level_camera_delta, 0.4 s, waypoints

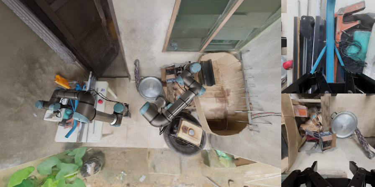R 405 906 566, 3 87 49, -100 2 2, 88. L -864 1178 228, 20 97 11, -97 21 -8, 52. Camera 1351, -1 95 32, 100 1 0

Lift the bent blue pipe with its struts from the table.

L522588508500501500501
